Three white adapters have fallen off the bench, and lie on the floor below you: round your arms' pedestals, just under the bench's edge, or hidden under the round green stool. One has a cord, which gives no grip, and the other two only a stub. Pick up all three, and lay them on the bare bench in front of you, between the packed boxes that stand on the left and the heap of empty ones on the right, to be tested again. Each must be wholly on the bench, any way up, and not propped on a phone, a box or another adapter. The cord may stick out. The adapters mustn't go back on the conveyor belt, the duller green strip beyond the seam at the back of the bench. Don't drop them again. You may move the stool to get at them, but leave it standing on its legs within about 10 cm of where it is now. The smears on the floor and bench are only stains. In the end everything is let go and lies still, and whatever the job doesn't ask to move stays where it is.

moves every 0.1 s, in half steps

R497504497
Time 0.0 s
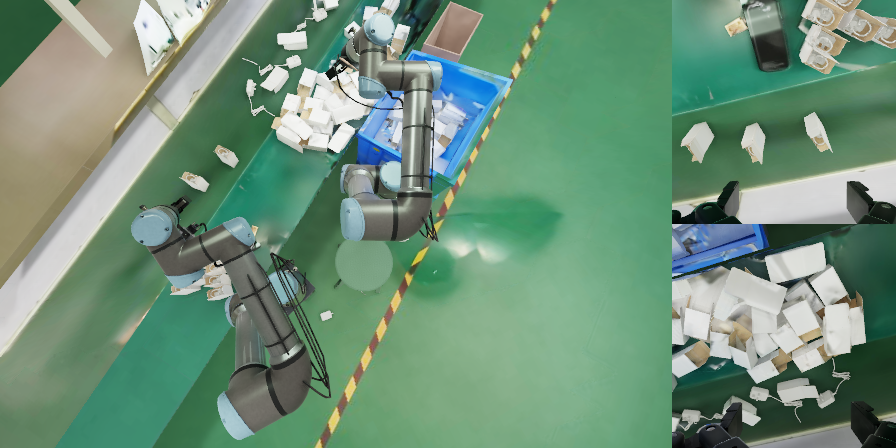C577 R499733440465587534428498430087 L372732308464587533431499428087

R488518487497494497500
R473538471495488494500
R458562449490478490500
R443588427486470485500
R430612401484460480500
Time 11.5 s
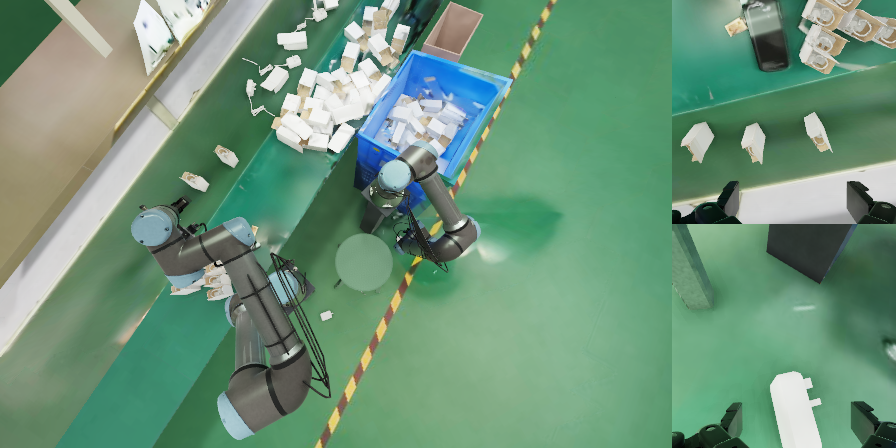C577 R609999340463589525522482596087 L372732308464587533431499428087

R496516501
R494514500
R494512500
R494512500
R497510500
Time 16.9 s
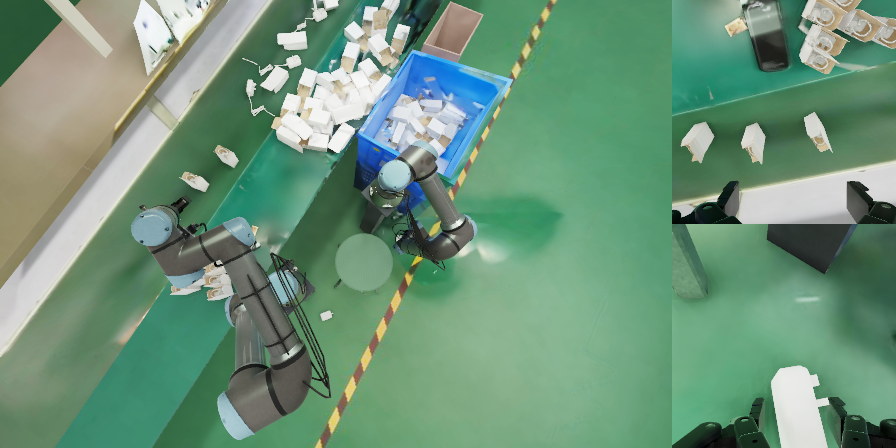C577 R609999341463589525521482596054 L372732308464587533431499428087

R510500499
R509500497
R509500497
R509500497
R510498499
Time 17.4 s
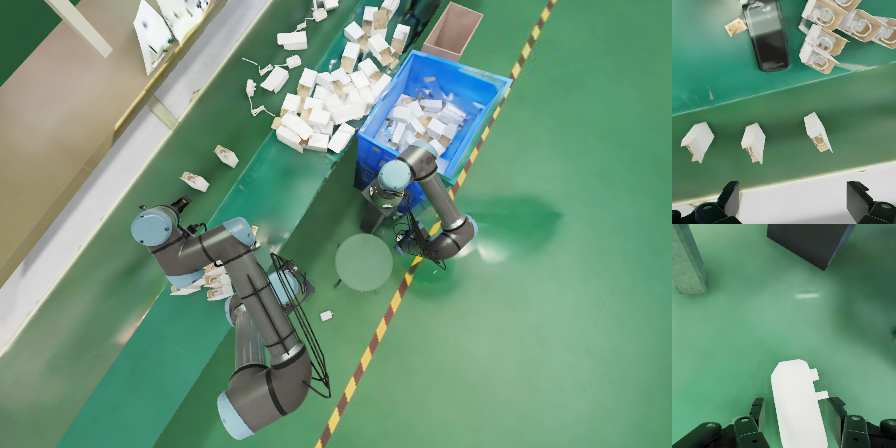C577 R610999340463589525521482596054 L372732308464587533431499428087

R507498499
R506498500500500500460
R504500499500500500460
R503500500500500500460
hold
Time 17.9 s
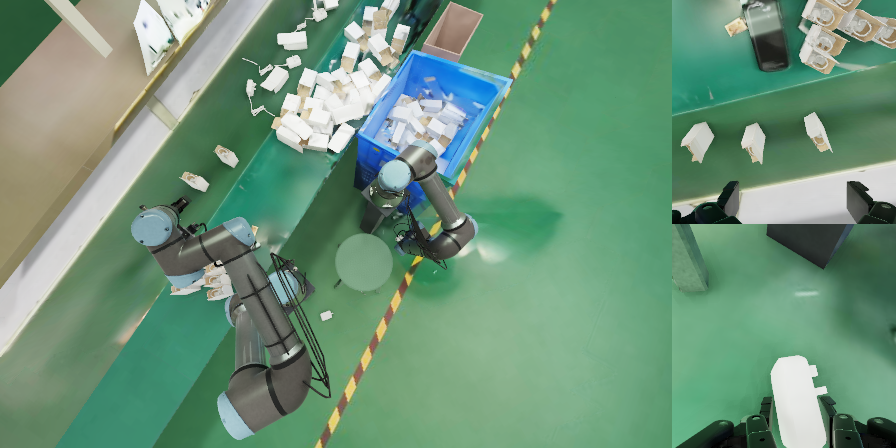C577 R610999340463589525521482596036 L372732308464587533431499428087

R501500499500500500460
R500500500500500500469
R500500500500500500470
R500500500499500499470
R500500500500500500472
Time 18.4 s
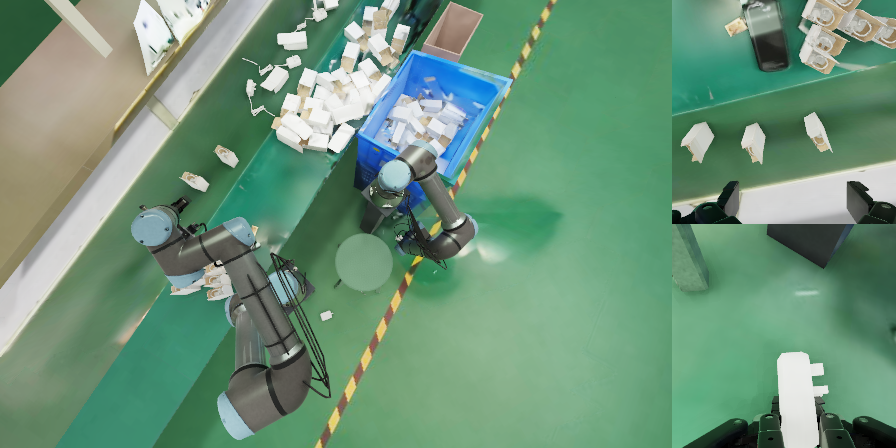C577 R611999340463589525521482596025 L372732308464587533431499428087

R500500500500500500475
R500500500500500500476
R499500501500500500476
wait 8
R504480499
R509462495
R513424491
R516394485503500503490
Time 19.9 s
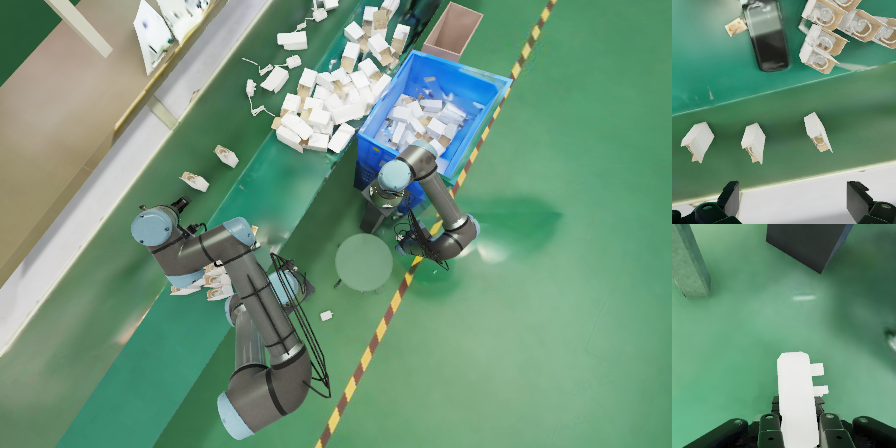C577 R611999340463589525521482596025 L372732308464587533431499428087

R509360486505502506490
R502334487508502509490
R490318490511504512490
R489354491508504509490
R482350492511504509490
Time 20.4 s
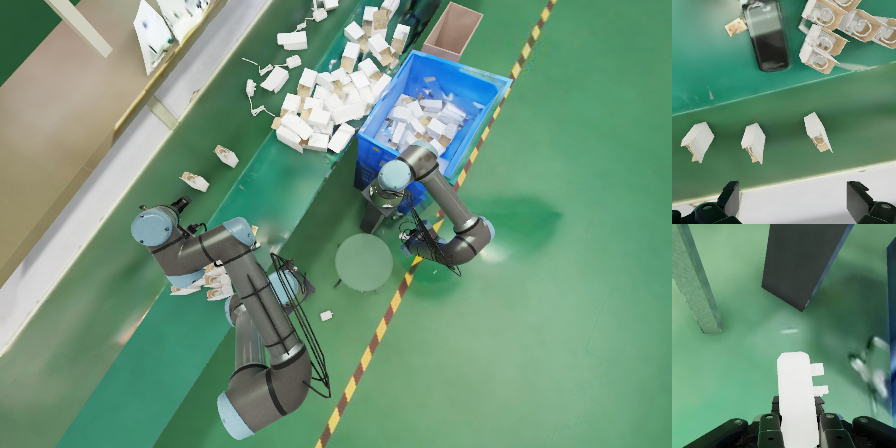C577 R611990339459587529523479595025 L372732308464587533431499428087

R475346491512506507490
R466332490514508506490
R458320490515512505490
R465358492511510503490
R462354492511510503490
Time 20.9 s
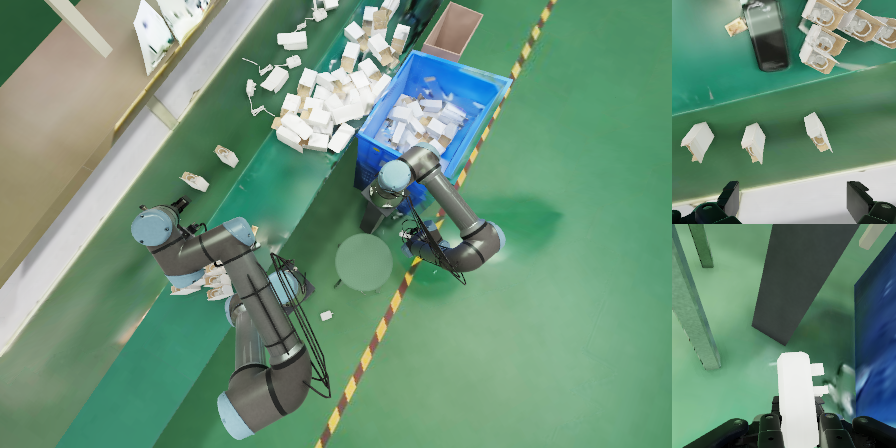C577 R606966337458583537528473592025 L372732308464587533431499428087

R456350491513512502490
R451336491514514503490
R444324490515516502490
R454362491511512500490
R451360491511512500490
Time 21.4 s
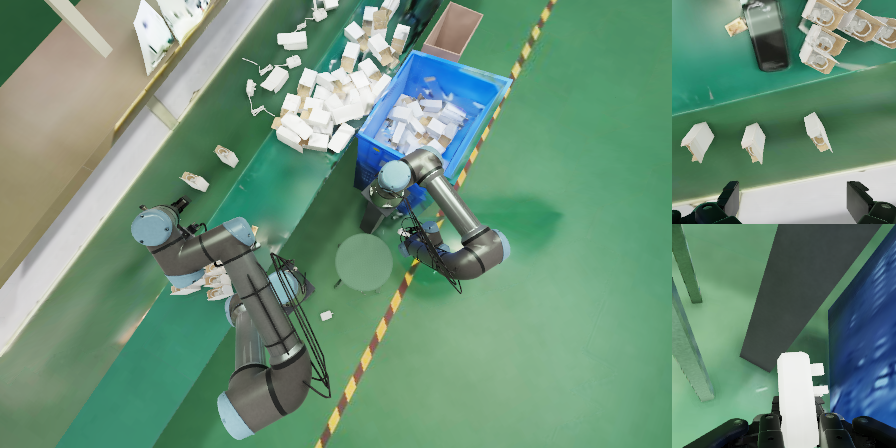C577 R599943336460580545534467588025 L372732308464587533431499428087

R445356491513514499490
R437342488513516499490
R427330486513518499490
R441368490510514499490
R435366489510514499490
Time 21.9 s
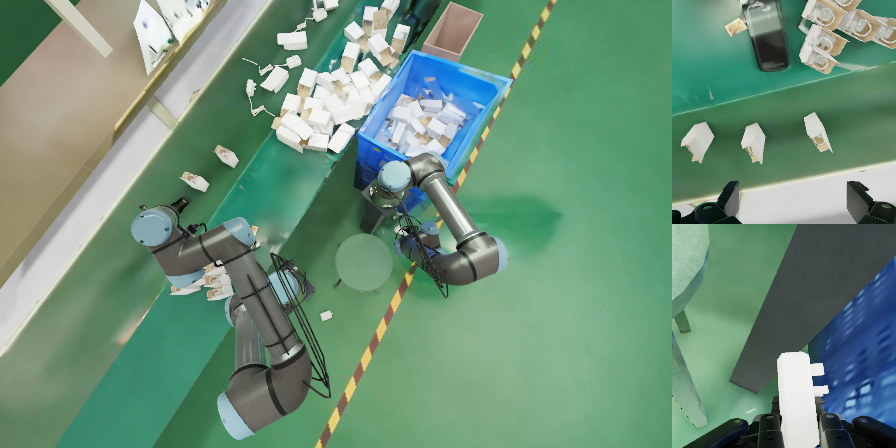C577 R590921335464577553541462583025 L372732308464587533431499428087

R426366485509516497490
R410356480510518499490
R395352475509520497490
R413386480507516499490
R406388478509518497490
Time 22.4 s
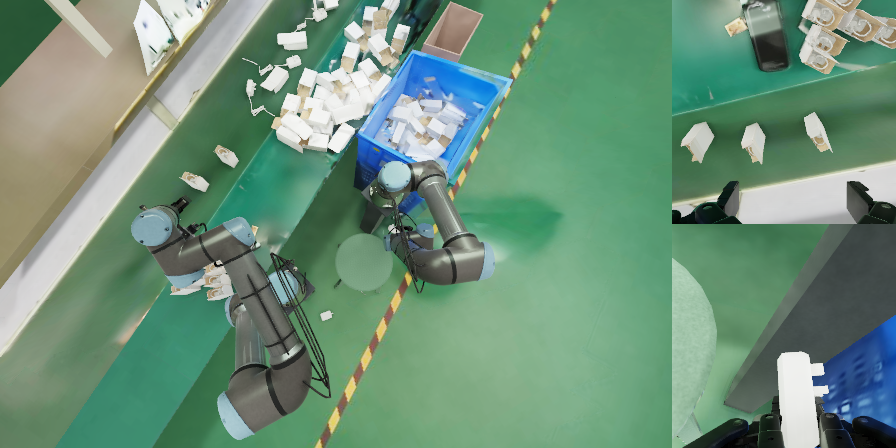C577 R577901332470575560548458577025 L372732308464587533431499428087

R396390477509518497490
R381384475509522497490
R365378476506522497490
R392406484504518499490
R386406486504518499490
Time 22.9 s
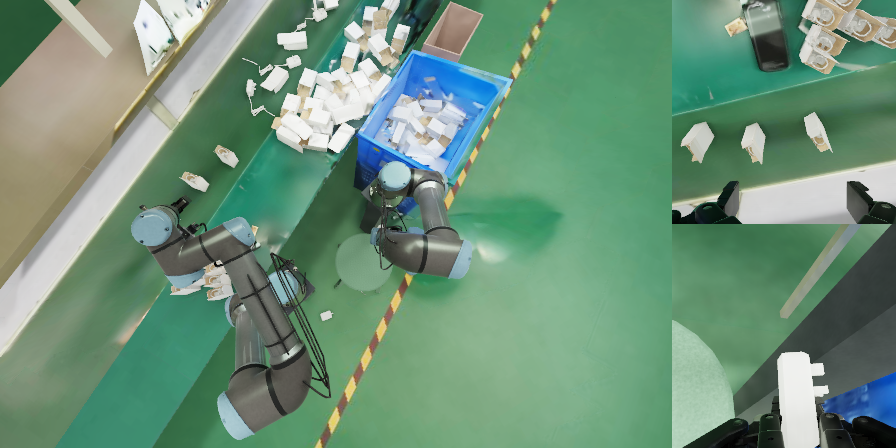C577 R560885328477573565555454570025 L372732308464587533431499428087

R380404492504520499490
R366396491503522497490
R354388499501522499490
R384412502501518499490
R381410507499518499490
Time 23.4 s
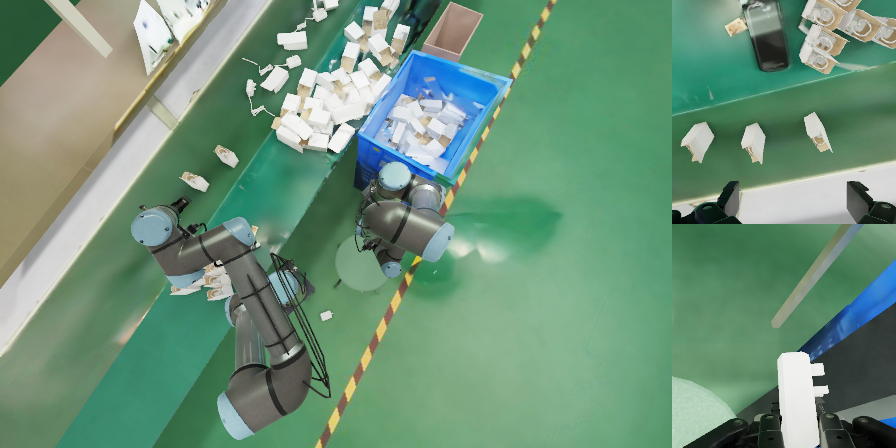C577 R541870327485572568561453563025 L372732308464587533431499428087

R379406514497518500490
R366396518494518500490
R358388526493518501490
R389412525493514501490
R386408530491514503490
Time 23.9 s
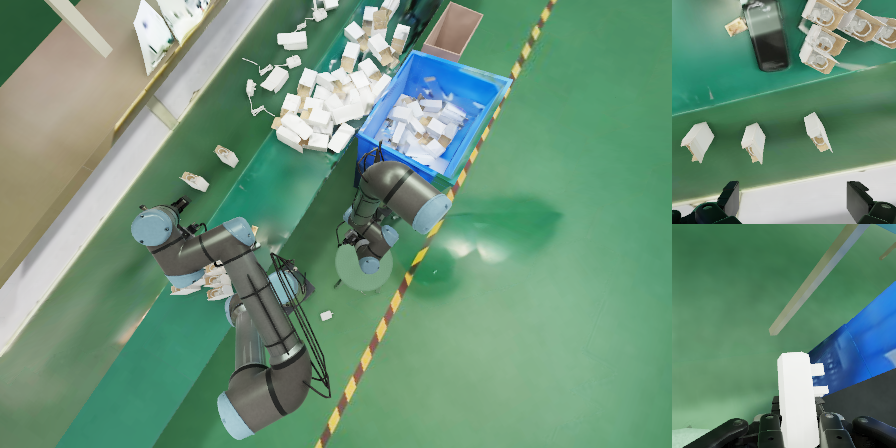C577 R523856329491574567567455559025 L372732308464587533431499428087

R384404537490514504490
R373394542489516505490
R364384551484516507490
R393408540487512507490
R391404544487512507490
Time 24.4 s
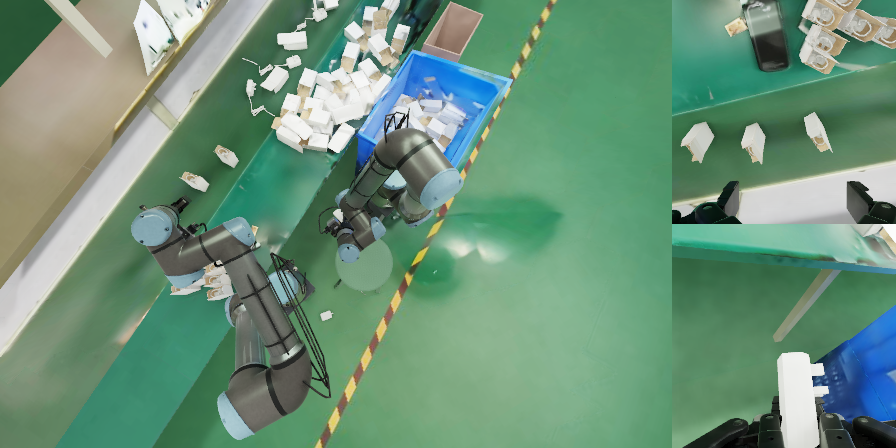C577 R505841335495578562572460556025 L372732308464587533431499428087

R388400550486512508490
R378392557483514508490
R401412546486510508490
R396408550484510509490
R392402554483510511490
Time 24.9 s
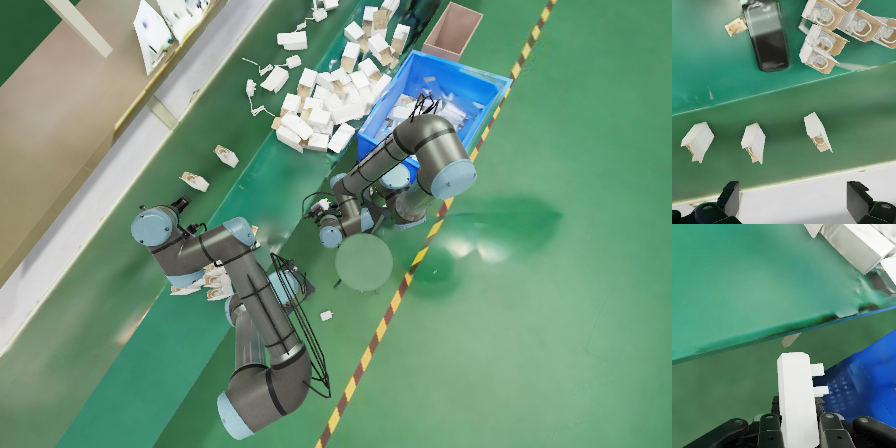C577 R489827342495582556577467555025 L372732308464587533431499428087

R380394562480510511490
R372386571477510513490
R399410556481508509490
R429436541487506507490
R460460524493504504490
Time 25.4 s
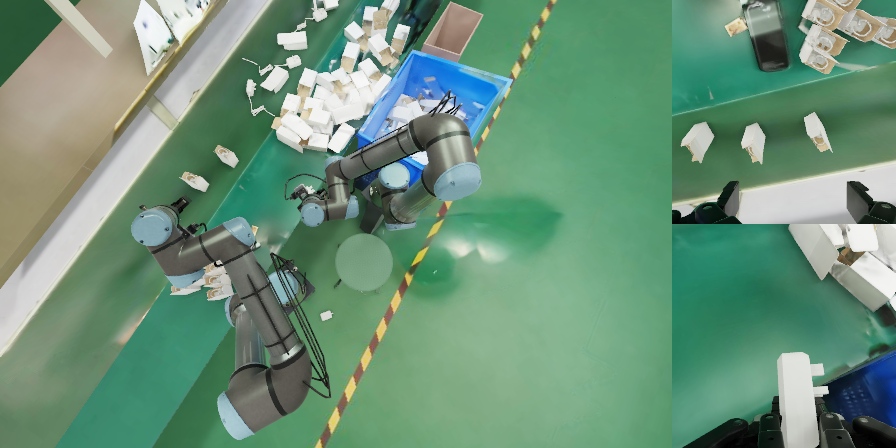C577 R473814350494587548581476554025 L372732308464587533431499428087

R480478513
R490488507
R494492503
R496494501
R497496500
R497496500
hold
R487504507
R461524526497500503490
